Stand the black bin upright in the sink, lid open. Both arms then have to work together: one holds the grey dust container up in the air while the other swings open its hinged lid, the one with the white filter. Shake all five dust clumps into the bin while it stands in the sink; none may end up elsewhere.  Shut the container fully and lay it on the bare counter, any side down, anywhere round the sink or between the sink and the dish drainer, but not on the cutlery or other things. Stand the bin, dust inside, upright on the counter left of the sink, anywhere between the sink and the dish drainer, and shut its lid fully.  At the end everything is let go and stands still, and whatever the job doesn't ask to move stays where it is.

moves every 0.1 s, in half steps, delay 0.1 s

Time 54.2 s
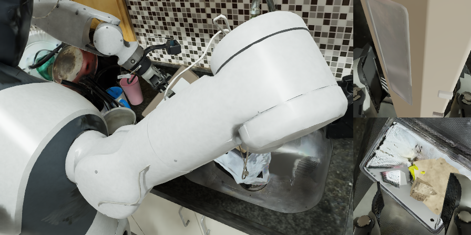C543 R515655400495568573592531478060e514547308 L468638423550586495528479406062e368543430

R513512482481528505500e487480518 L479520492498476527490
R513512482481528505495e489482519 L480522491498476527490
R513518478480530507500 L480524491499476530490
R512518479480530507495 L481526489499476530490
R512516479480528507500 L484530488498474527490
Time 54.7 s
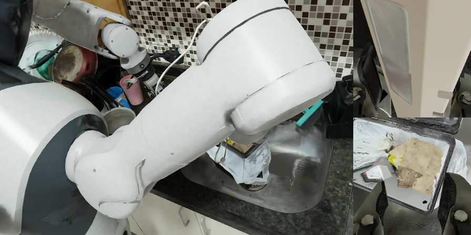C543 R520660394510581558579529446052e512544311 L462644421526597503554488416062e378542425

R513516482480528507495 L485538486498474527490
R517516482481530505500 L485544486497476529490
R509508492489516503500 L487552486496476530490
L489558487497474529490
L490564485497476526490
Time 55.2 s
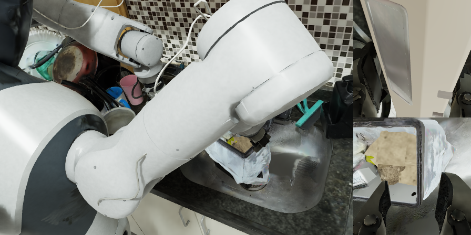C543 R523663390516589543564524427047e513544314 L458654418499600505573504432062e391547420

L490564485498478524490
L493544492498486515490e540530479
L496536495498496508490e525520485
L497534505
L496536500
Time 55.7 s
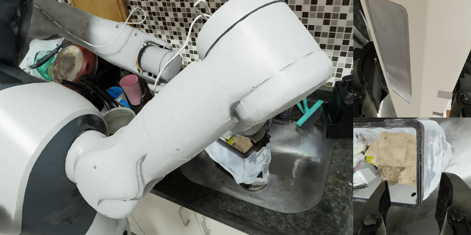C543 R523663390516589543564523427047e513544314 L457665416485599502580514442062e402556416

L495532497499498502490
L497524498
L497520498
L497518498499498502490
L497516498
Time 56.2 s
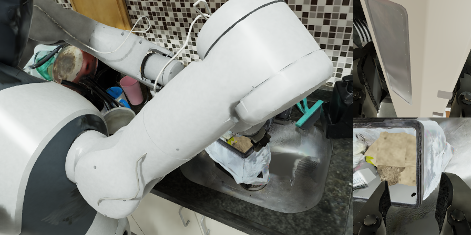C543 R523663390516589543564523427047e513544314 L457671415485599502581514443062e404560417

L497514501
L496512500
L496514500500500504490e508506493
L496512500e509506492
L498508499
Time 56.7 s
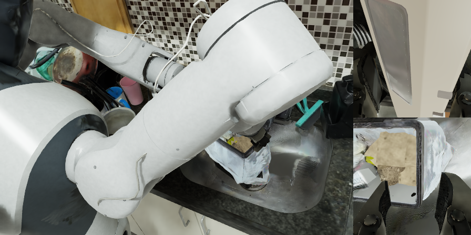C543 R523663390516589543564523427047e513544314 L456674415483599502581515443062e405562417

L498504499
L497504498
L497504498
L497504498
hold
hold
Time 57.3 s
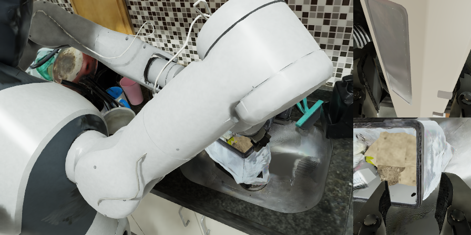C543 R523663390516589543564523427047e513545315 L456675415482598502581516443062e405563416

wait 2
R505528507 L500500500500500500523
R512558516 L500500500500500500523
R506558510 L500500500500500500519
R499558502499500502494
R497562501500500500494
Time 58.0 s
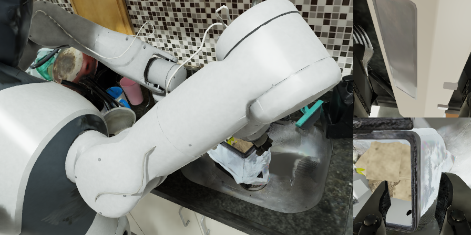C543 R525672392517589543564523427046e518550320 L456675415482598502581516443084e405562416

R495544497 L500470500
R495518497 L500440500
L503434506
R499500502502500501460 L501434510503500495500
R499500502502500501460 L495428509503502495500
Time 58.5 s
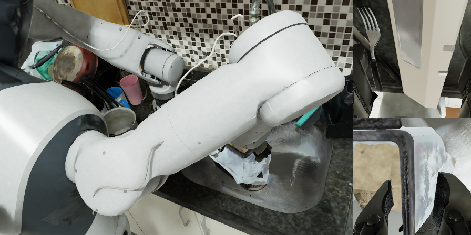C543 R525679392517589542564523427034e521556323 L456665415482598501581515443084e403556415

R500500500500500500474 L497436510
R501500498500500500493 L490442517505506491500
R500500500500500500495 L481444524508508486500
R500500500500500500495 L480444526507506488500e453440489
R500500500500500500495 L489466512504504493500e477460480
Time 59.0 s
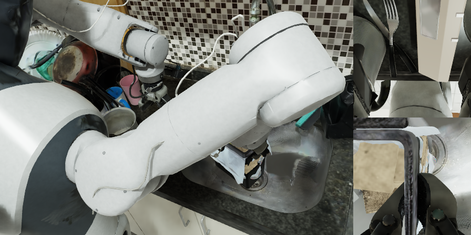C543 R525679392517589543564523427007e521556323 L453651418489599505579511440084e394544415

L488474516506504494500
L486472515506504494500
L490470517506504494500
L494476510504504493500
L495480509503502495500
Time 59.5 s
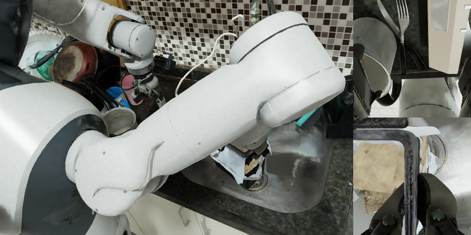C543 R525679392517589543564523427007e521556323 L450644421495599509577510437084e388537413

L494482506502502497500e489480482
L497486505502502497500e491480479
L495488509504502498500
L496490507
L495488509502502497500
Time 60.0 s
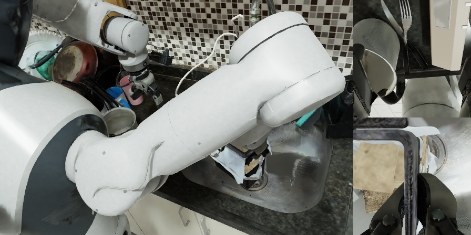C543 R525679392517589543564523427007e521556323 L449642422498600510576508436084e385534411

L495488509
L499490506
L500494504
L501496503
L501496503
L501496503
L501496503
L501496503
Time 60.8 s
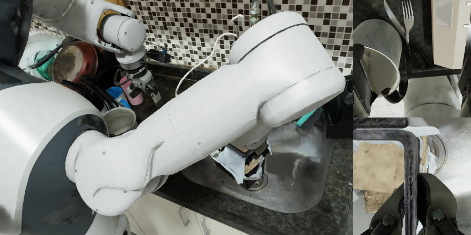C543 R525679392517589543564523427007e521556323 L448640423499599510576507436084e383532411

hold
hold
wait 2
R493468496499498502495 L476472525507508488490
R487436490498494503495 L452442551511518477490
R488412497499492502495 L441426563512520472483
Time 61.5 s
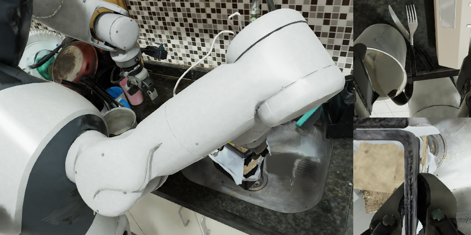C543 R523676390515590541564523427007e519553321 L445636427506599513573505432078e376530411

R488406500500494500495 L440430560511518474488
R486398501503494499495 L440436560512518475483
R481394501504492498495 L443438562512518475488
R481402505502492497495 L454454555508514479484
R483416506502494497495 L466468547506510482490e418520510
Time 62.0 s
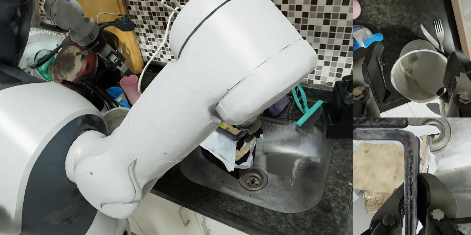C543 R518653389510591541568524431007e506538310 L432619443532593520559497419052e344524411

R485422505502496497495 L470476543506510485494e428522512
R491446504 L480484526503506490500
R492446507504496498495 L482488527503504490491
R483436502501494498495 L481484537505510487491
R483424506504494498495 L476482546505510484494
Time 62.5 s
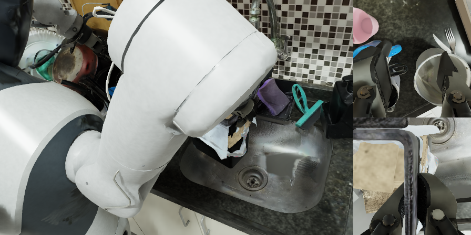C543 R513638389508591541571523433007e495532302 L426614452544587521551495414039e329528413

R491446504505496496495 L484488532503504490500
R491446504 L485490533503504490491
R483436502501496498495 L483486541505510487491
R484424504502494497495 L477486551505508487495
R494444506 L485492533503504490500
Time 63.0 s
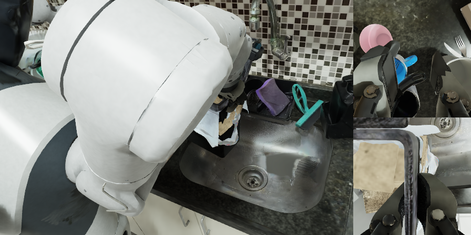C543 R508623389507591541573524436007e486529295 L421610462555581521542494410028e319534414

R488450521502492497495 L482488538504506489490
R478446534501486498495 L476482553507514483490
R484456532503488499495 L477486551505508487494e464540514
R487480543501484498495 L479494544503504488491e473536514
R481494561500478500495 L483490541504510486492
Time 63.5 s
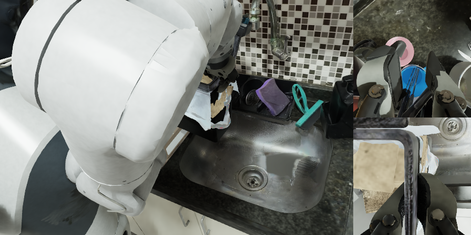C543 R504611395504590543579523444007e483528296 L417606473566572520534495406016e311542416

R477498568500476500495 L479492548504508486495
R479502569500476500495 L484498544505508487490
R480502570500476500495 L490504538504508489490
R480504570500476500495 L494504534502506489500
R486502545500486500495 L497504521501504494500
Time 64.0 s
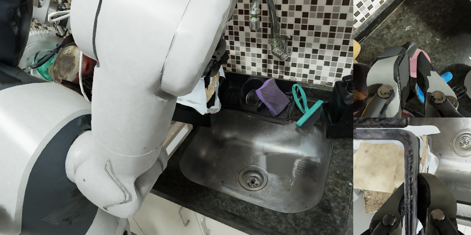C543 R499611411494590543589524462007e489527311 L413603483576563516524496403000e308548420

R487502546500488500495 L502508517501504494500
R483500562500482500495 L509510517502506492500
R479502571501480498495 L507514520502506492500
R487504546499488497495 L505510512
R487502546498488499495e512512546 L508514509502502497500
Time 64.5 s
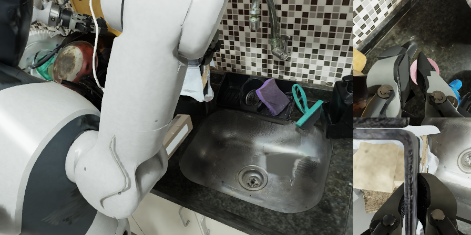C543 R495612425489590542594523475007e492528325 L414605487581557514519497402000e309551423

R483500562500482500495e517518558 L517516510503504495500
R477500575502480501495 L520522509500506496500
R485502549500488500495 L513516505
R485502549500488500495 L516518505501504498500
R483500562500484500495 L522520506503506495500
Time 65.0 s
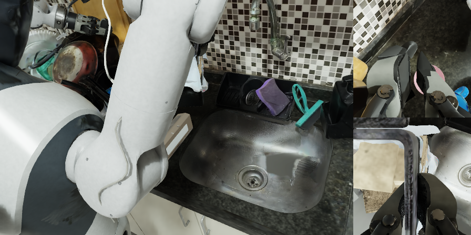C543 R491612438483590540596523488007e494531339 L418607490584553513516499401000e312552426

R478500573501482498495 L525526505501506494500
R485502549501488498495 L515520502
R485506549500488500495e505528547 L517520503501504498500
R483508562500482500495e503540562 L527522506503506495500
R478510566502482501495 L525526505500506496500
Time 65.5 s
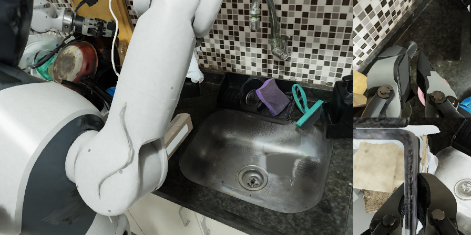C543 R487613453479591537597523501007e494537352 L423611492587548511512501401000e316554430

R481528556502486501495 L513520501
R484544551500486500495 L504508500
R490564533500490500495 L503504499
R493566519 L503504499
R496550507497496501495 L502504497
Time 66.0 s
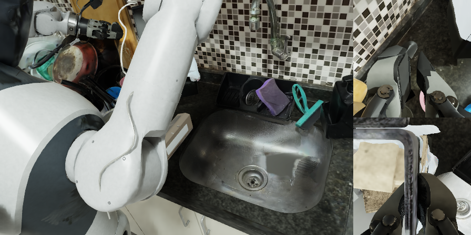C543 R484623465474590535597523512007e493547366 L425613492588547509510500401000e319555432

R496542502e514526512 L501502498e495508501
R499536506e517524507
R497532505
R498526503
R499522502502498501495
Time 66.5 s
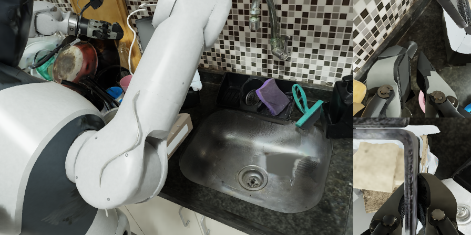C543 R484633466474590534596523513007e495553369 L426614492588547509510500400000e318556433

R500518500
R500510500
R499506502
R499506502
R499508502
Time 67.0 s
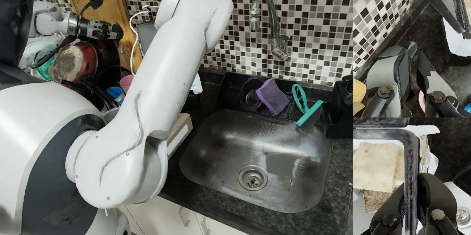C543 R484637466473590534596523514007e496554369 L425614492588547509510500400000e318556433

R500510500
R498510499
R498508499
R499504502
hold
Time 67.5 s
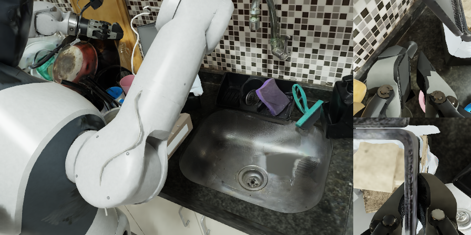C543 R484639466473590534596523514007e496555370 L425614492588547509510500400000e318556433

hold
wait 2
R499500502500500500535
R500500500500500500535
R498500499500500500525
R498502499500500500507
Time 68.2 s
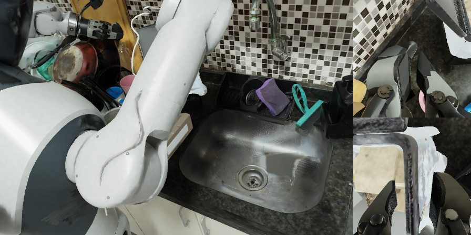C543 R484639466473590534596523514036e496555370 L425614492588547509510500400000e318556433

hold
hold
hold
R503470495 L513510501
R505440491 L527522502
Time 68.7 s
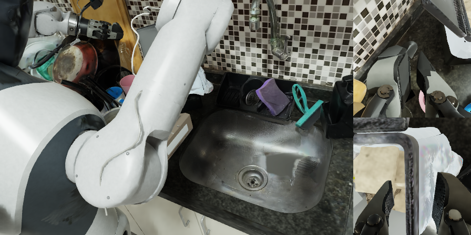C543 R483638465473590534596523514040e496554369 L426614492588547509510500401000e319556433

R506422497 L533528496
R514432480510498499507 L536524498
R521440464520498498507 L542522499
R517462466514498499505e533474438 L533514498
R518476457517498498512e542482427 L532508497
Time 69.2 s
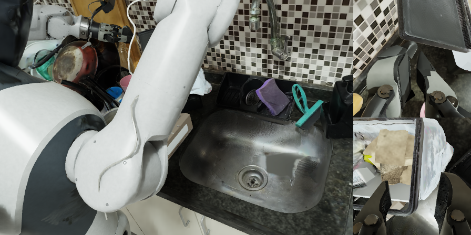C543 R486624460474588540596521517046e499546359 L434619493588547509510500401000e326557437

R519484444526496499511 L536504502
R520484445521496500507 L533504498
R521484443521496500513 L533504498
R523484440527496497512 L539504500
R520488445522498499507 L536502498
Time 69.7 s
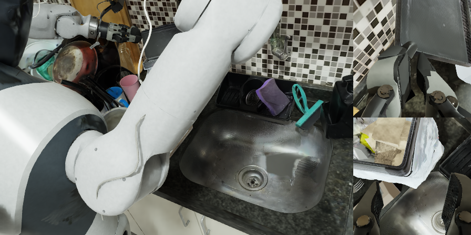C543 R491620448474579556596514525065e508543338 L442621493587548509510500401000e332557439

R519486444522498499512e538524406 L527498493
R522482439527496497511e543542391 L524492491
R517484447522496501507 L520492489
R518484448524498502512 L514486480
R522482439528496500511 L507478472
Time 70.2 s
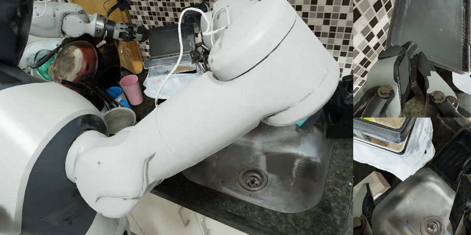C543 R496617434474566570595504531081e516549315 L447620492587548509510500401000e336557440

R517486447522496501507 L502474476e480492491
R506488478512500503500 L502470473e477492489
R500492496 L505466464
L509464449
L510466443
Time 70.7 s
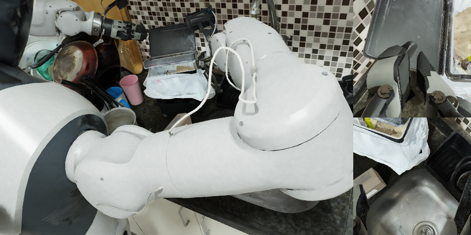C543 R499614426473558577594500533090e519559300 L448615484587548509511500401000e332554437

L513474434
L513480429
L508488451
L507498453
L509508441
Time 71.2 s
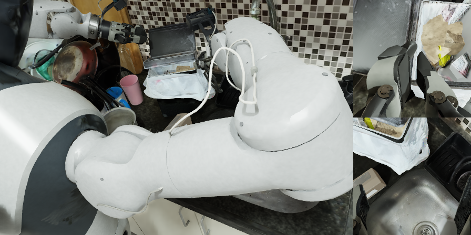C543 R499614426473557577595500533090e519559300 L450611470587548509510500401000e328551434

L510508448
L503506451501502498514
L499510446501500498506
L479488453500502500519
L459460474500500500515e439506474
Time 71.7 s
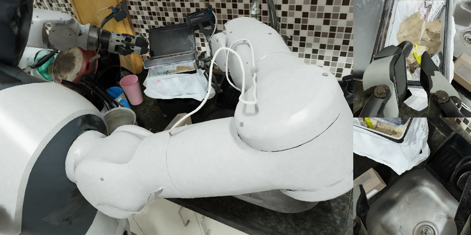C543 R499614426473557577595500533090e519559300 L451614457587548509510500401009e325550433

L458446489501500498511e435512472
L479464492
L484470495501500498539
L479472492500500500538
L479470492501500498525
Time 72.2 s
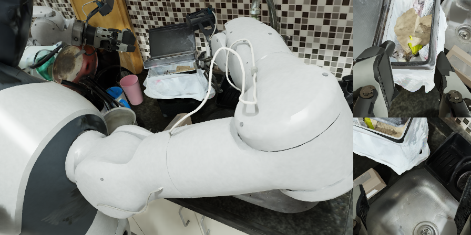C543 R499614426473557577595500533090e519559300 L443606455587548509511500401045e315552428

L482476494501500498507
L487480495
L489484496
L491488495
L493490496
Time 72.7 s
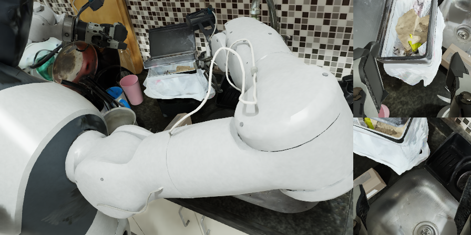C543 R499614426473557577595500533090e519559300 L439601454588547510511501401060e309553425

L493490496
L493490496
L493492496
L493492496
L497494498
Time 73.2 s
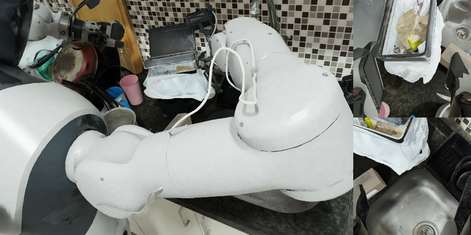C543 R499614426473557577595500533090e519558301 L437599454588547510511501401060e307554423

L499496497
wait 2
R476496518489506498493
R452492535479514497493
R450496531478508494495
R450500531478508494491
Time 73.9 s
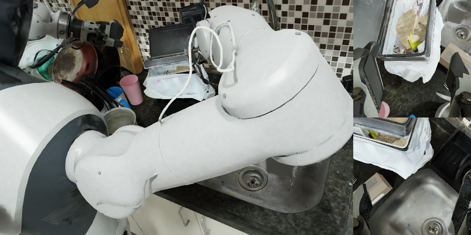C543 R493613430478564574597503526084e516551308 L437598454588547510511501401060e307554423

R450496538476514493492e466448582
R453494533479508492495e470462571
R449496535480510495491
R447496543477514496492
R451496536481508493495
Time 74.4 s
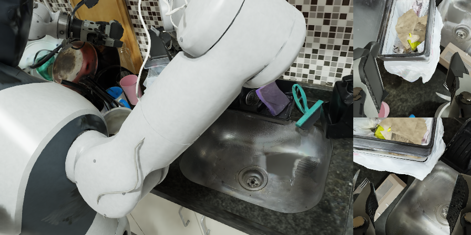C543 R482612438489578561599505512071e508539326 L437598453588547510511501401060e307554423

R457502542482508494495
R456508551480512495495e455494589
R465508540486506496500e469502570
R466514543488504497500
R469520554483510497500
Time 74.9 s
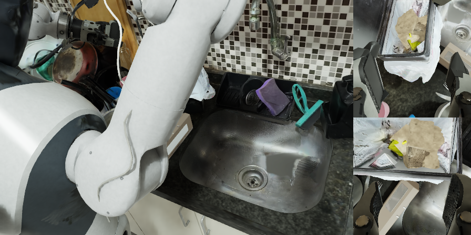C543 R473612449497587549600502502064e497536345 L437598453588547510511501401060e307554423

R470516543489506498500
R480528526495502497500
R487540518494502499500
R491550508e508526530
R497552501e519526518
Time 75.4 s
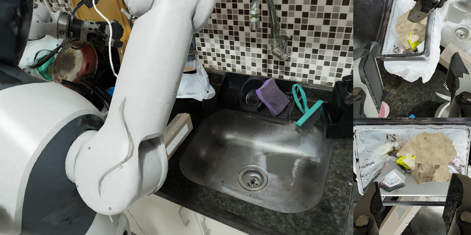C543 R468618457501590543600501497064e491538357 L437598453588547510511501401060e307554423

R494540487
R496528479
R496520479
R498520480
R499520481
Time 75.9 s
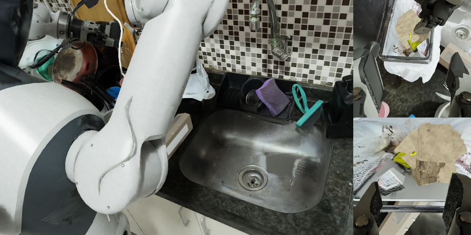C543 R468627453500591542600501497064e494541358 L437598453588547510511501401060e307554423

R500522484
R501522487
R500524488
R500518493
R500516493
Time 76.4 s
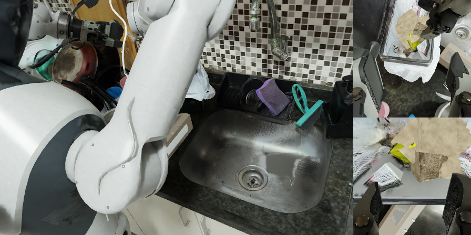C543 R468631450500590543600501497064e496542357 L437598453588547510511501401060e307554423

R498518492
R498520492
R500518493e511512504
R499522490e511514504
R497526489
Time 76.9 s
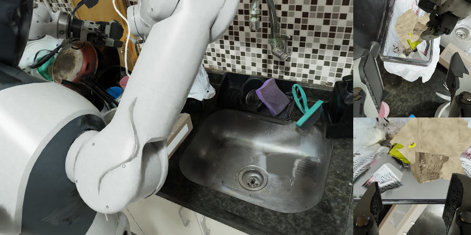C543 R468632450501590544600500497064e497543357 L437598453588547510511501401060e307554423

R498532487
R496534486
R497532482493500500500
R495532481493500500500
R495532481492498502500
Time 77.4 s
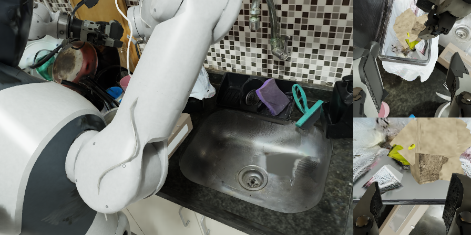C543 R468632452501589546600500497064e498543357 L437598453588547510511501401060e307554423

R496532479490498501500
R496532479490498501500
R496532479490500501500
R496532479490500501500
R496532479490500501500
R496532479490498501500
R496532479490498501500
R496532479490500501500
R496532479490500501500
R496532479490500501500
R496522486490500501500 L500510528500504500486
R498512492490500501500 L499520557500506500486
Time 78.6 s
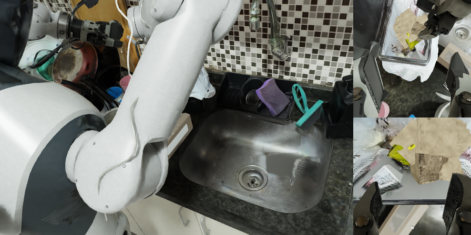C543 R468632452501589546600500497064e498543357 L437598454588547509509501400058e308554423

R498506496492498502500 L496528571499502502492
R497506498 L498530568499502502485
R498508499 L499530569499502502486
R498508496 L499528566499502502491
R498508496 L499526566500504500484
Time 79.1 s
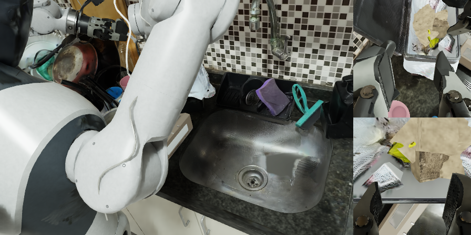C543 R468632451500590543600501497064e497543358 L437604470588547505505500400034e314554429

R498508496 L499526569500504500486
R498508496 L498528568499502502492
R498506496 L499528566499504502487
R498506496 L502528568502504501488
R498506496 L502528564502504501494
